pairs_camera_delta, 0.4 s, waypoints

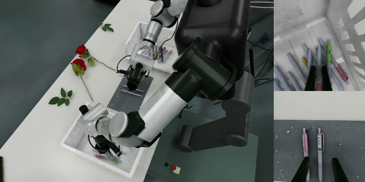R -23 -31 1186, -19 47 86, 37 -77 51, 46. L -129 284 972, 24 73 64, -72 58 -38, 11. Camera 1007, 0 -55 -84

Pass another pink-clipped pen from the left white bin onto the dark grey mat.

R: position x=+0 y=+0 z=+0 grip=+1 | L: position x=-1 y=+6 z=+8 rotation rx=+0.0 ry=-0.1 rz=+0.2 grip=-2
